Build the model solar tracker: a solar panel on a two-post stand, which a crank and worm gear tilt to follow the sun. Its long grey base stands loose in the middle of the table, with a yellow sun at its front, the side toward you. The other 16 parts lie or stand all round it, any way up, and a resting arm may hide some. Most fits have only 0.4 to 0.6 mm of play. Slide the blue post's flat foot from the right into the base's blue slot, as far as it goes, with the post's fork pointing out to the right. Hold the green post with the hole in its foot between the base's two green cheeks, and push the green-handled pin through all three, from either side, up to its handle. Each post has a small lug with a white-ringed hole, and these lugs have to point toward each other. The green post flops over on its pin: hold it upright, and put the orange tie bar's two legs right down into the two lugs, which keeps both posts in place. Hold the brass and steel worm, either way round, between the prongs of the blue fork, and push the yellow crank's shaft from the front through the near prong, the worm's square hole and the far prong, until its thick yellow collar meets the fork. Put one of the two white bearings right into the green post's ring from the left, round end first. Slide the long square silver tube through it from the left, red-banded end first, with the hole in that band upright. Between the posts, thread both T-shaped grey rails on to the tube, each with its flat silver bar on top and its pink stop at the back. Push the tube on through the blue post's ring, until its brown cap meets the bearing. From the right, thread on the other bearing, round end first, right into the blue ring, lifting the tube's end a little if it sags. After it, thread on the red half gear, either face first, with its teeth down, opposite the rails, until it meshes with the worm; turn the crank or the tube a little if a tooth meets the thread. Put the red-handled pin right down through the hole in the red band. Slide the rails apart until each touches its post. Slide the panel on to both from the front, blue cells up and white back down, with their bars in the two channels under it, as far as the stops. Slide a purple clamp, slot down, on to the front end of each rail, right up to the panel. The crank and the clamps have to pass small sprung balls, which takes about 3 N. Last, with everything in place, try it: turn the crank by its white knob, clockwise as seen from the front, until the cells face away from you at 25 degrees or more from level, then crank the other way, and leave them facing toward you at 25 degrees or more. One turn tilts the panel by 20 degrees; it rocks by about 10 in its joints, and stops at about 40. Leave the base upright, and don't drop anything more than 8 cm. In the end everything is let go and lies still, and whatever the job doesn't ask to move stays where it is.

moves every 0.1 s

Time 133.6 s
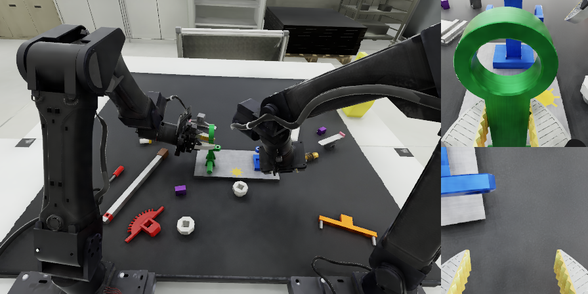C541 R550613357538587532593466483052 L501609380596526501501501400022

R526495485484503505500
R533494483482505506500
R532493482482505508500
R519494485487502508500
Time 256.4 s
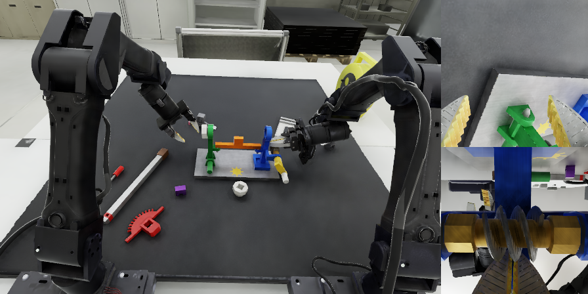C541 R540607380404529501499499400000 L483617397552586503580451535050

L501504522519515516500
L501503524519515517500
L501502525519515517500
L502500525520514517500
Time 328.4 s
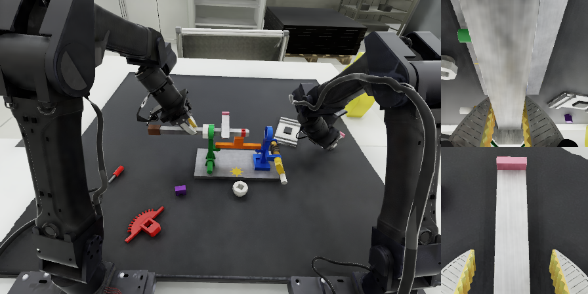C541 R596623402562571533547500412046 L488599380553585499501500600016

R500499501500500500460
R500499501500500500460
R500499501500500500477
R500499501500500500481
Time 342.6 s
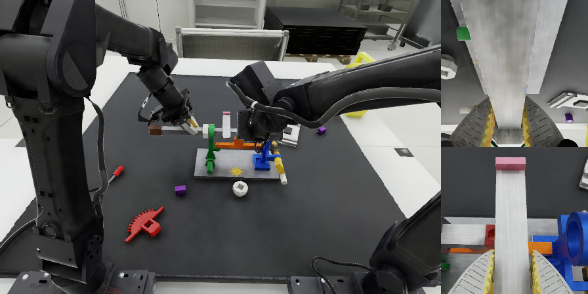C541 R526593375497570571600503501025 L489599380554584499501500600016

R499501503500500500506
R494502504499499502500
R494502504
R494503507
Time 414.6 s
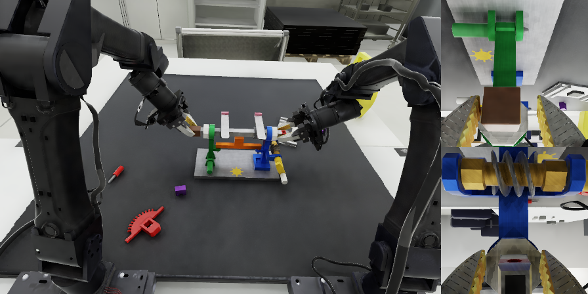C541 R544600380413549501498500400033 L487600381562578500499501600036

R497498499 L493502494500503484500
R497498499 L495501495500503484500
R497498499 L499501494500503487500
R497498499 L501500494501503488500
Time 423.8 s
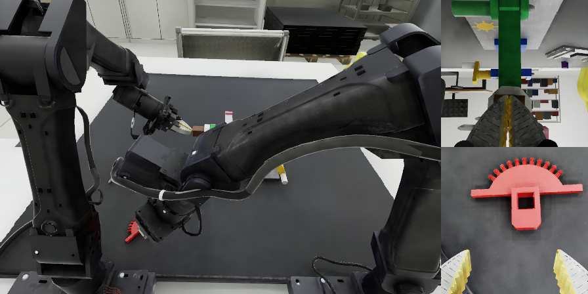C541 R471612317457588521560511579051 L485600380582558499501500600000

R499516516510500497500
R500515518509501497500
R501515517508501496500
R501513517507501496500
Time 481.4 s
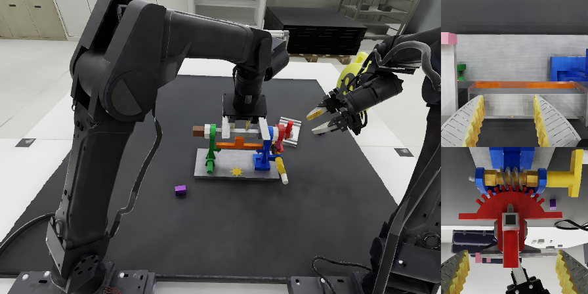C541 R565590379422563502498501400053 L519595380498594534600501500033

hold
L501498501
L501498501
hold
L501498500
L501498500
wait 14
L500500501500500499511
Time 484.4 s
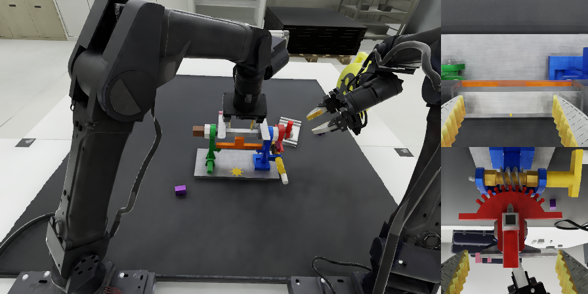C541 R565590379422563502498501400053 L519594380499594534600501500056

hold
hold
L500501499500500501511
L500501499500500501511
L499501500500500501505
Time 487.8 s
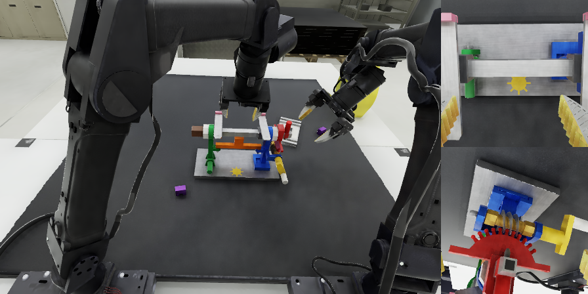C541 R566597383441581496528516405085 L517583375496594534600505499065

R503516516513480481500 L506486500502499495500
R503516516512480481500 L506488500501500496500
R503514518512480481500 L506488500502500496500
R503514520513480480500 L507489500502500495500
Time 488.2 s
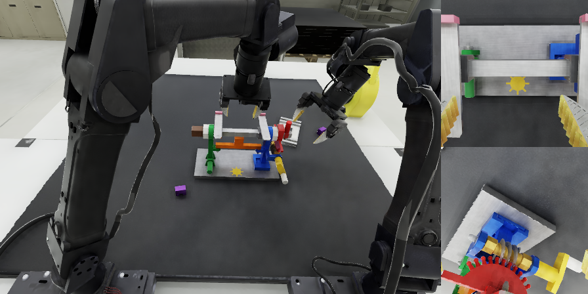C541 R566602387458591497550520416087 L518581375497594534600504500065

R503513521513480480500 L505492499501500496500
R502512521512480480500 L504493499501500497500
R502511523512481480500 L504495499
R502511525513481479500 L503497499
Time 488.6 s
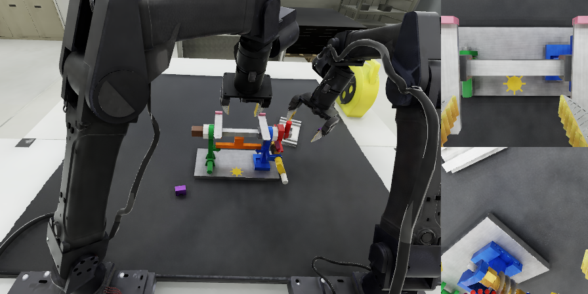C541 R565606393474596502568520429087 L518580375498594535600502500065

R501510525513481479500 L502499499
R501510526512482479500
R500511526512482478500
R499512527512482478500
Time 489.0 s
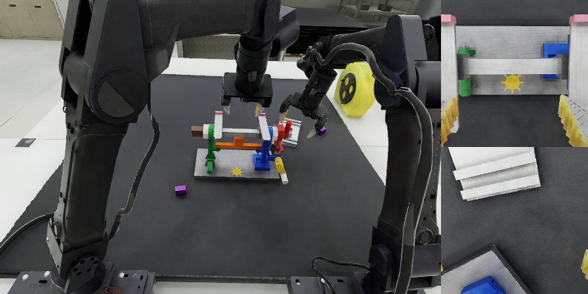C541 R564610401490599512582515445087 L519580375499594535600501500065

R498513525511484479500
R499515521509486481500
R500516516506489484500
R502517509503492487500
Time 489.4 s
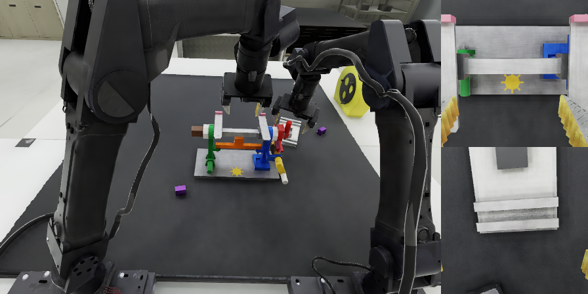C541 R562613407501598522590509457087 L519579375499594535600501500065

R503517504501494490500
R502517501501496492500
R501517500500497493500
R500517499500497494500
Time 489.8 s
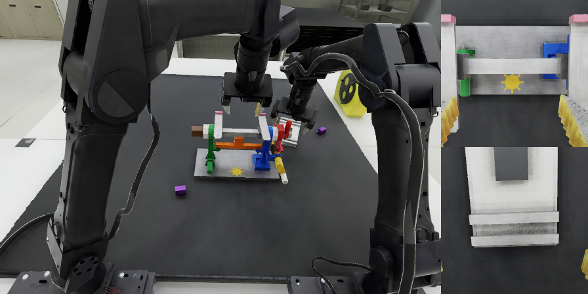C541 R563616409505597525591505460087 L519579375499594535600501500065

R499516499500497494500
R499516498499497494500
R499513498499497495500
R499511498499497496500
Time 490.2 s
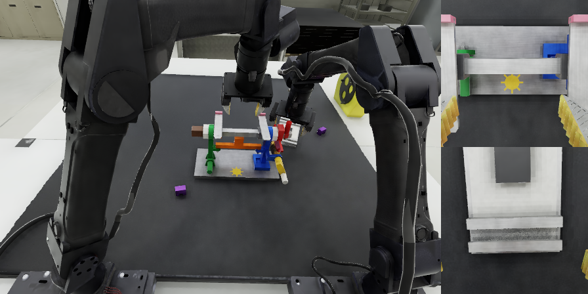C541 R563619410507597525592504461087 L519579375499594535600501500065

R500508498499498496500
R499508498499498496500
R500508498499498496500
R499507498500498496500
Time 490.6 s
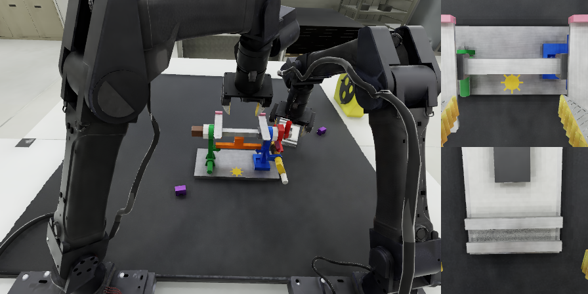C541 R563620410508597525592503462087 L519579375499594535600501500065

R499506498500498497500
R500504498
hold
hold
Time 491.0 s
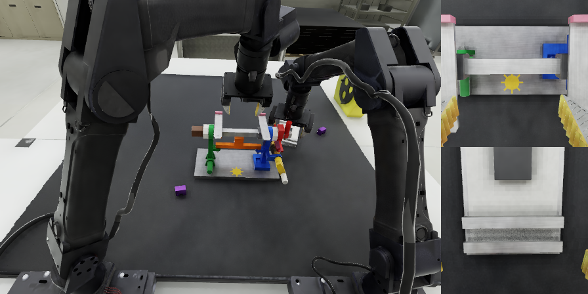C541 R563621409509596525593500463087 L519579375499594535600501500065

hold
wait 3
R501504502
R502508503
R503511502
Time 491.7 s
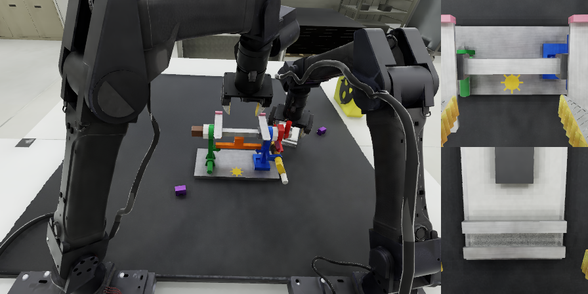C541 R563622410509596525593501464087 L519579375499594535600501500065

R504508501
R504507501
R504506503
R504508503
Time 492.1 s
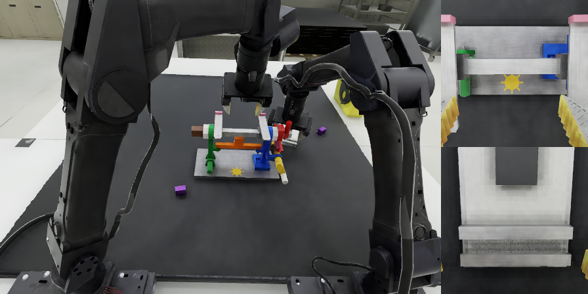C541 R562625410509596525593500464087 L519579375499594535600501500065

R504509502
R504506502
R504503501
R503501501
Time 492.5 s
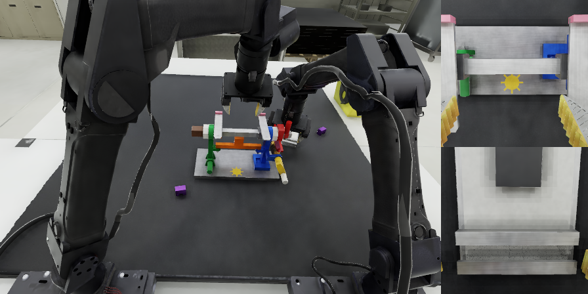C541 R563627411509596525593500464087 L519579375499594535600501500065

R503500501
R503500500
R503500500
R503500501
R503500500
R502499501
R501500500
hold
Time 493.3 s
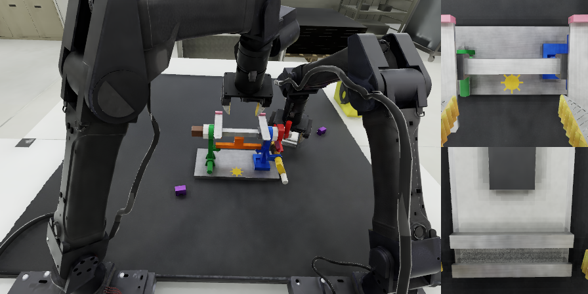C541 R563627411510596525593500464087 L519579375499594535600501500065

hold
R500502501
R500505501
R501508502
R501510501
R501508500
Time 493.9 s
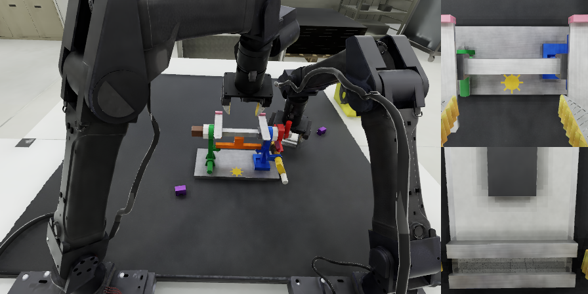C541 R564629412510596525593500464087 L519579375499594535600501500065

R500504499
hold
hold
hold
R500501500500501500460
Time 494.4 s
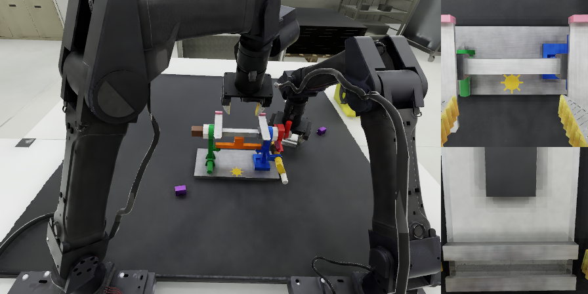C541 R564630412510596525593500464087 L519579375499594535600501500065

R500501500500501500460
R500502499499501500460
R500502499499500500460
R499502499499500500460
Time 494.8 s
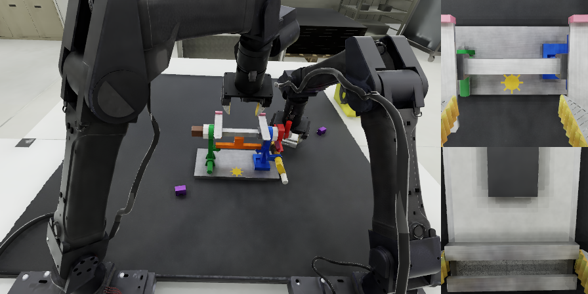C541 R564629412510596525593500464078 L519579375499594535600501500065

R500495499
R500489499
R500478500
R500466501
R499468506503501501490
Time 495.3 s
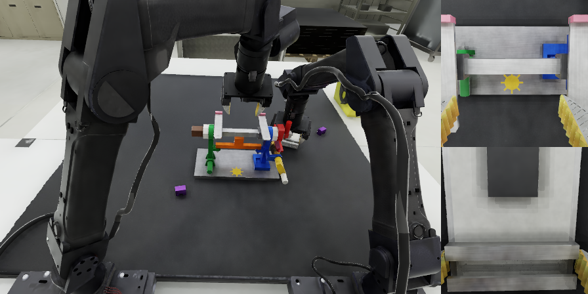C541 R564628409510597520593497464078 L519579375499594535600501500065

R498470510506501501490
R498472511506501501490
R499472510506501501490
R498472511506501501490
R498472511506500501490
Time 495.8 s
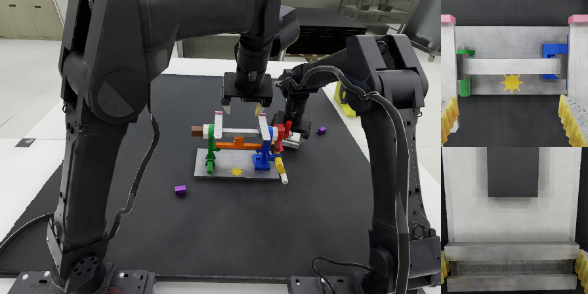C541 R564628409510598519593497464078 L519579375499594535600501500065

R498474511507500501490
R499477511506500501490
R500484508505501501490
R500493504
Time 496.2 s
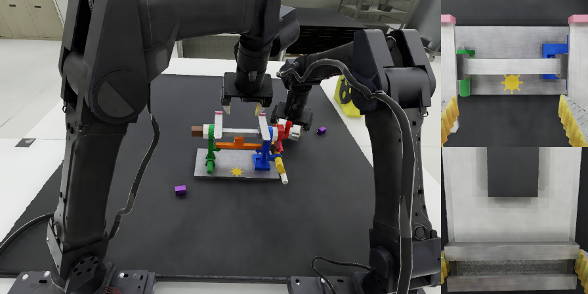C541 R564621412509596525593501464078 L519579375499594535600501500065

hold
R501504499
R501504498
R501504498
R500504498
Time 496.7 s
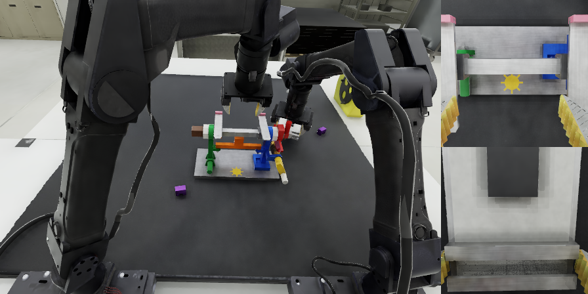C541 R564620412509596525593501463078 L519579375499594535600501500065

R500504498
R500504497
R500504497
R500504497
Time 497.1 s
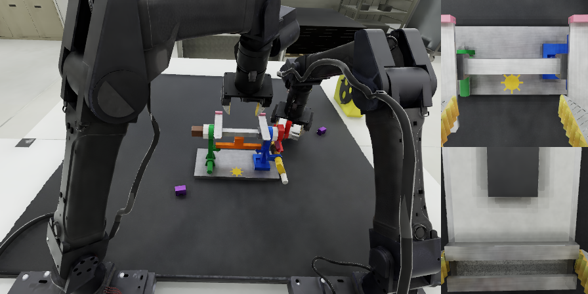C541 R564621412509596525593501463078 L519579375499594535600501500065

R500502498
R500502499
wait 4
R501491500501501502490 L501488499499499499500
R502482500502503504490 L502475498499499497500
R503475500504505507490 L503461501498497490500
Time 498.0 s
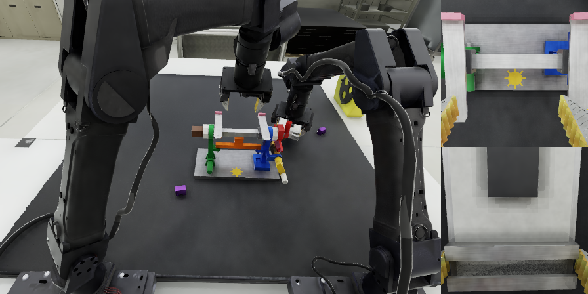C541 R564621411508596525593502463078 L518576374498594534600502500065

R504470500506506508490 L504458505496495484500
R503477499505504507490 L504474503495496487500
R502477500506506509490 L503482508494495484511
R503477499507507512490 L503487508492496482511
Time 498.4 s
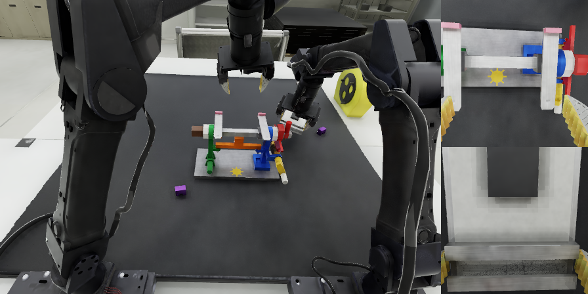C541 R566613411502595531589512457078 L518564375511594533599487504073

R504472498510509516490 L503484512492495477511
R505467499512510518490 L506480514493495474507
R504467498512510520490 L509478514494497473510
R502470497511510521490 L509478513494498472507
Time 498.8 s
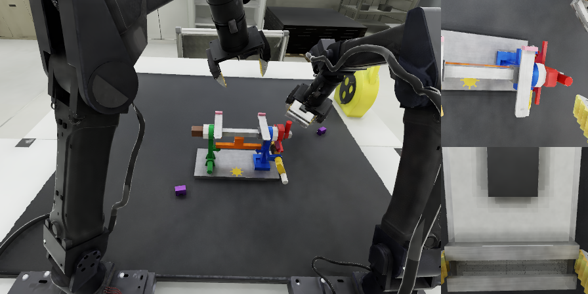C541 R569604411491589544580533450078 L518559382531590531593465511086

R500474495511509521490 L510479515495499472500
R499475495511508521490 L509483515495500473500
R499474494511507522490 L510485516495501473500
R499474494512506522490 L510487517495502473500
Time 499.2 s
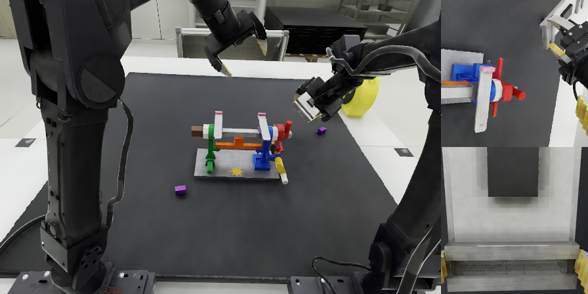C541 R572596410480579558566555448078 L520554391553578533580441512088

R498474493512505522490 L510487518495503473500
R497474492512503522490 L510488518496504474500
R496475491512502523490 L511489519497506474500
R496475490512501523490 L511492519497507474500
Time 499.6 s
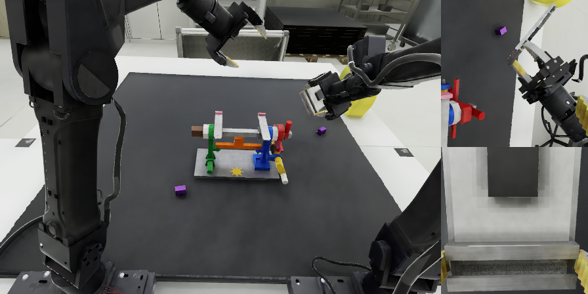C541 R574588409470563572549575455078 L523549400572559536561421508088

R495475488511499523490 L512497519496509475500
R494475487512498523490 L512505518495511476500
R493475486512496522490 L515515518494513477500
R492477484512495522490 L516527517493515479500
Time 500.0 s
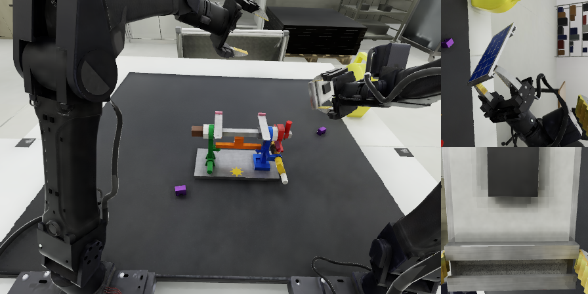C541 R575580406461542582531590469078 L527544409588535533538408496088

R490478483512492522490 L518536514492517481500
R489479481511491522490 L520539510492518482500
R486482479509489520490 L525543503492518485500
R485484478508487518490 L529546498491518488500
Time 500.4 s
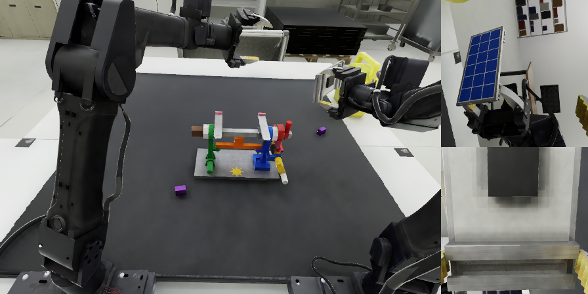C541 R574573402452521585515598484078 L533549414596516523520403487088

R486488482506488514490 L527543496490516492500
R482489480506486513490 L530538493489513496500
R478489478507484513490 L533530493491510497500
R468492482506481513490 L524518496495507498500
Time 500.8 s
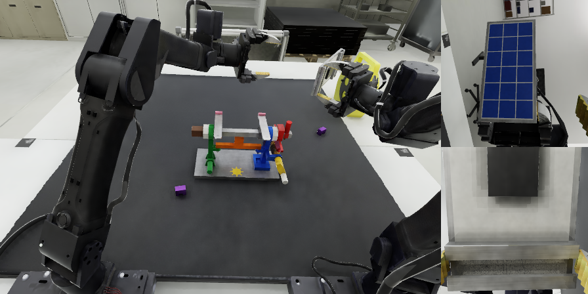C541 R570564396441501581504600502078 L542559413599510512511401490088

R460500489502480512490 L513510499496505499500
R466510495497484510490 L505506502498503499500
R463511502494487507490 L502505503499503499500
R467509508495491505490 L502507503498503500500
